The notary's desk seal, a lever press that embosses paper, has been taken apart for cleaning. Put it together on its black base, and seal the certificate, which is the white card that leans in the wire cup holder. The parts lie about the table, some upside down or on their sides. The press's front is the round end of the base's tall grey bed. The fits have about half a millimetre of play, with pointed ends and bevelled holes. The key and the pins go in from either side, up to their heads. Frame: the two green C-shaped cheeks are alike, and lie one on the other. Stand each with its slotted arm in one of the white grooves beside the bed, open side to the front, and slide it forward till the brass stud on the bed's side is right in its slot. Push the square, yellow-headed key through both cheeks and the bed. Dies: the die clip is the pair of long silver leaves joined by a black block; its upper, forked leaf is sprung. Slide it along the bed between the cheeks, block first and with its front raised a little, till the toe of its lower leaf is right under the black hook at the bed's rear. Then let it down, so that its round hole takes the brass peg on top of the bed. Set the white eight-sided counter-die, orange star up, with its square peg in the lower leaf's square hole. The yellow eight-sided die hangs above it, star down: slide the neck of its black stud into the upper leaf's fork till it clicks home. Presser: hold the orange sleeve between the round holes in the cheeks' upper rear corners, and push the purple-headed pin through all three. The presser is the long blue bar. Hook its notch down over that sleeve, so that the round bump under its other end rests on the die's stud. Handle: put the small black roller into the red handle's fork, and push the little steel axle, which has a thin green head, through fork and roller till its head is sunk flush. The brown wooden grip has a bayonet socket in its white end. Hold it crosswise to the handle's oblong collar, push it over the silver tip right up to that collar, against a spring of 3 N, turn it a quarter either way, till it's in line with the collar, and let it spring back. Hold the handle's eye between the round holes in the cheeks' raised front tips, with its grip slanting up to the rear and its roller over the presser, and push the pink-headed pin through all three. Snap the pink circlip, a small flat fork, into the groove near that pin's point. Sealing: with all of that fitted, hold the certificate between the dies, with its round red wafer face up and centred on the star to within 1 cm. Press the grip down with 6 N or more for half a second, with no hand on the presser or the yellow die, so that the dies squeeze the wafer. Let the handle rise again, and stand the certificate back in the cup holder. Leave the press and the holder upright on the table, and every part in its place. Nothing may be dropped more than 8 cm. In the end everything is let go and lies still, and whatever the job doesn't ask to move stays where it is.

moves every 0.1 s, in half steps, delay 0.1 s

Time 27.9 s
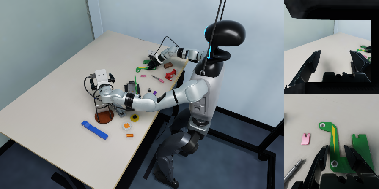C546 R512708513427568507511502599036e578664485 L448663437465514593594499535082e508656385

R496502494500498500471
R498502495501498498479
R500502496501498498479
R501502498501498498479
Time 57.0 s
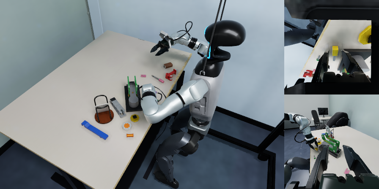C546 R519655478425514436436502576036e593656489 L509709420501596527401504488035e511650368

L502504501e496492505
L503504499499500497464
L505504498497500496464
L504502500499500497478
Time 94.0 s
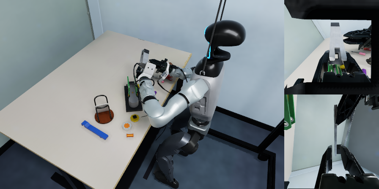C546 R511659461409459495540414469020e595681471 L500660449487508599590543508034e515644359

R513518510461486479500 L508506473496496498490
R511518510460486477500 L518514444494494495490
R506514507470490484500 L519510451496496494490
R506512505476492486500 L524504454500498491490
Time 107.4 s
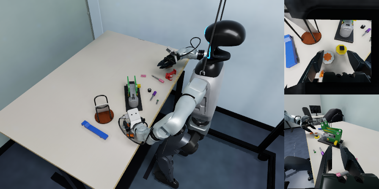C546 R528675473416515448448502585020e607665481 L486700394463549579591501542065e527639348

L498514457498488499500
L497512463498492499500
L496512467498492499500
L499512471498494499500
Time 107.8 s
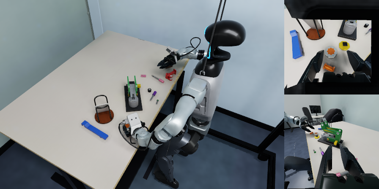C546 R528675473416515448448502585020e607665481 L485701388459549577588501547065e527640347

L500516478498494499500
L499518484
L497522488496496498500
L497520488496496498500
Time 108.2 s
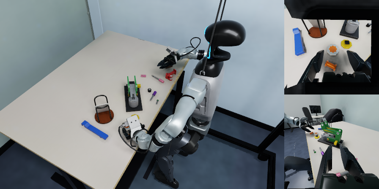C546 R528675473416515448448502585020e607665481 L485702386457548576587501549065e528642347

L501516489
L502512490
L502510490
L504510491
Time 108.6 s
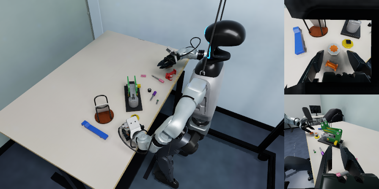C546 R528675473416515448448502585020e607665481 L484703386456548576587501550065e528643347

L504510491
L503506493
L503504495
L504504497
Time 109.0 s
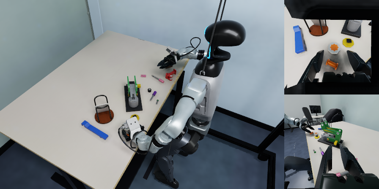C546 R528675473416515448448502585020e607665481 L484704385456549575586501550065e528643347

hold
hold
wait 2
L500494500487500494500
L497486501475500488500
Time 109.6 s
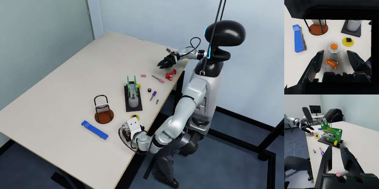C546 R528675473416515448448502585020e607665481 L485705385456550575586501550065e528642347

L499482502467500482500
L502486505466498479500
L503498508476498484500
L502508510486500491500
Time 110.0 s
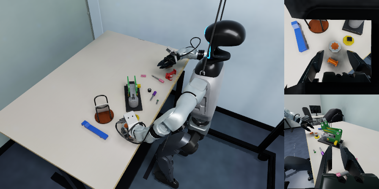C546 R528675473416515448448502585020e607665481 L484701384461567564587502550065e527633348

L497514512495500497500
L492508512
L494502508
L494496504
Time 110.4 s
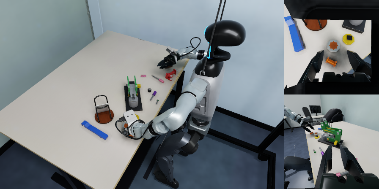C546 R528675473416515448448502585020e607665481 L485704385464571561587501550065e527633348

L494494504
L494494504
L494494504
L496494505
L496496503
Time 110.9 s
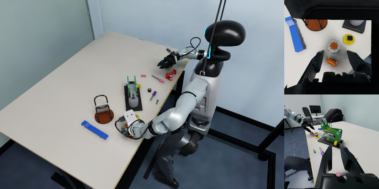C546 R528675473416515448448502585020e607665481 L484704386464571561587502550065e527634348

hold
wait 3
L497514507
L491524514
L488530516
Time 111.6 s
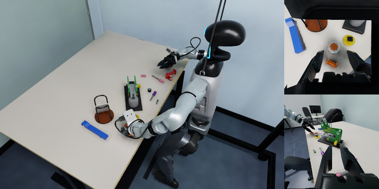C546 R528675473416515448448502585020e607665481 L484704387463570561587502550065e526635348

L490526511
L494520508
L494518508
L494516508
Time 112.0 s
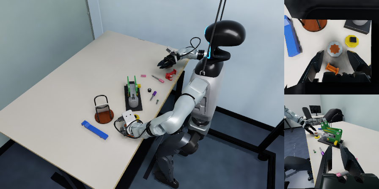C546 R528675473416515448448502585020e607665481 L482708389463570561587502550065e525639349

L495512506
L497512507
L496512509
L497512507
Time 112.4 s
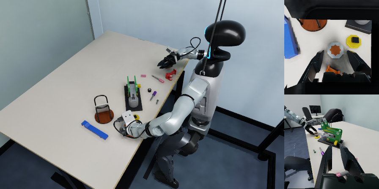C546 R528675473416515448448502585020e607665481 L481711390463570561587502550065e524642349

L498506504
hold
L501502503500500500460
L501502503500500500460
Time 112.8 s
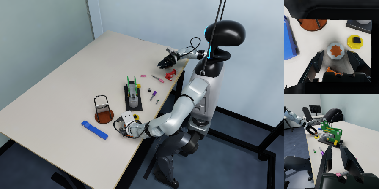C546 R528675473416515448448502585020e607665481 L481712391463571560586502550059e524643350

L501500503501500498460
L501500503501500498460
L501500503501500498460
L501500503500500500460
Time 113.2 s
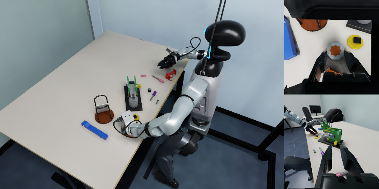C546 R528675473416515448448502585020e607665481 L481712391463571560586503550046e524643350

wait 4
L500490500
L500478500
L502464505502502501490
L501454512504504502490
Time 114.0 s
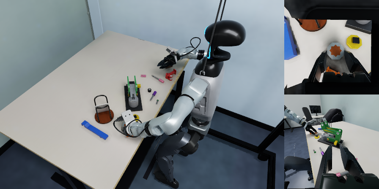C546 R528675473416515448448502585020e607665481 L481710391464571560587503550046e524641350

L513456537502516501490
L523460559502526501490
L524472556502524501490
L526474552500526500490
